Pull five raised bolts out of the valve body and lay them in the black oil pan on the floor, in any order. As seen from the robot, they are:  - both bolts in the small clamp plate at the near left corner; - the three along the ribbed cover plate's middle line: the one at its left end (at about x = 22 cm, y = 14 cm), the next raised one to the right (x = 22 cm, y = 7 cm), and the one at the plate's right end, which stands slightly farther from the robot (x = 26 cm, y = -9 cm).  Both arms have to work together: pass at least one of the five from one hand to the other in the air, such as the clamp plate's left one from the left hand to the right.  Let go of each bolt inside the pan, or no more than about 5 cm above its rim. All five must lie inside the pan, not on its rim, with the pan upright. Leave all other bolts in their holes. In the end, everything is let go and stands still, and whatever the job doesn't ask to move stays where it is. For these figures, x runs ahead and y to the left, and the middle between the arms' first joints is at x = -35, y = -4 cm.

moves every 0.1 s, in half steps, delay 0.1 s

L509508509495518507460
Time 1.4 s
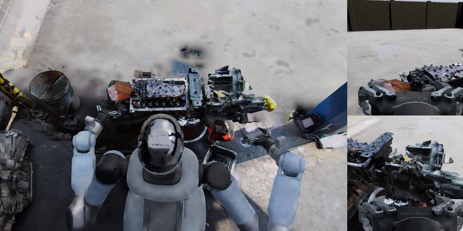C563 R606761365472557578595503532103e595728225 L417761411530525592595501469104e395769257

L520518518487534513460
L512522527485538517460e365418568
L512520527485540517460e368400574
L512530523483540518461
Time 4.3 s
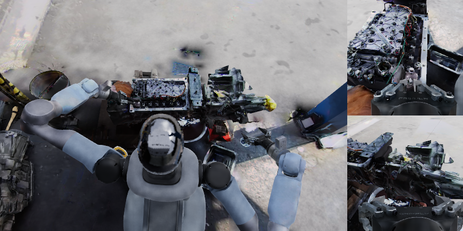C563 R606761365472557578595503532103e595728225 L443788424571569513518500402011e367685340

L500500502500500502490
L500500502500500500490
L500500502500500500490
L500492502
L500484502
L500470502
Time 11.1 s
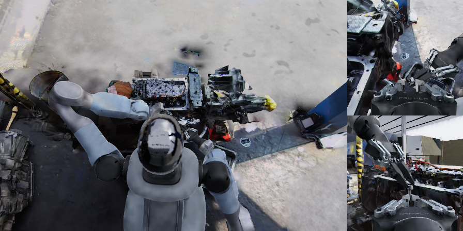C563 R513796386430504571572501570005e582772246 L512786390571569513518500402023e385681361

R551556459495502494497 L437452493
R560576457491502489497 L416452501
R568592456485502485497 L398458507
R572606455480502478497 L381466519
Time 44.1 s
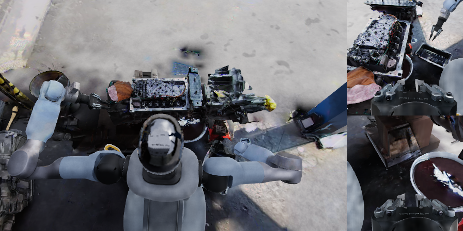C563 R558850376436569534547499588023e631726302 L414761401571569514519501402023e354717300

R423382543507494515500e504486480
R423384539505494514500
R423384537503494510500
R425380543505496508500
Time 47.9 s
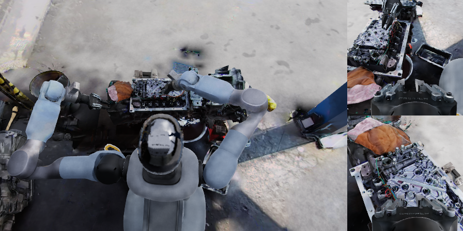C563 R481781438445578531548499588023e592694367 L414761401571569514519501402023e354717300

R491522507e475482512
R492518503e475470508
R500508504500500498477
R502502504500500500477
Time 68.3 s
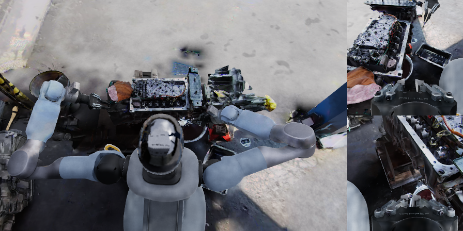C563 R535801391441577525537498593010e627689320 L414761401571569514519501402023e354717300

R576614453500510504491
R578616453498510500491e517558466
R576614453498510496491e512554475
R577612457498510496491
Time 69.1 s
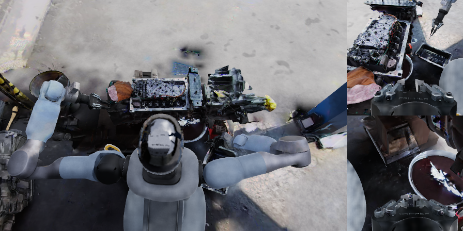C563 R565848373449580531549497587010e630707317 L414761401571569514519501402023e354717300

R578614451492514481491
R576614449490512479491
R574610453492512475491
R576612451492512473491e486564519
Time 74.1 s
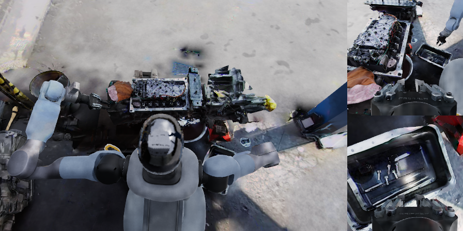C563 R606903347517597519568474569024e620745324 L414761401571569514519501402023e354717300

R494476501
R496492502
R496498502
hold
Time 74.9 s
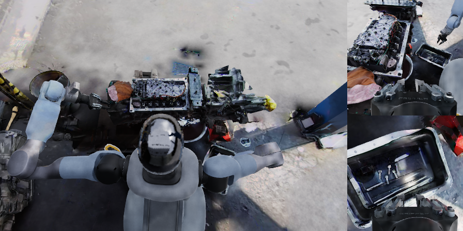C563 R605900347517597519568475569024e622742323 L414761401571569514519501402023e354717300

hold
hold
hold
hold
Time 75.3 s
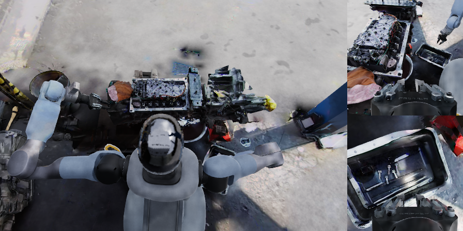C563 R605900347517597519568475569024e622742323 L414761401571569514519501402023e354717300

hold
hold
hold
hold
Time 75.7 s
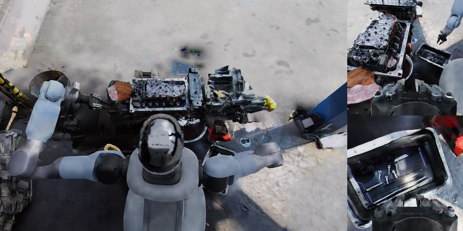C563 R605900347517597519568475569024e622742323 L414761401571569514519501402023e354717300

done
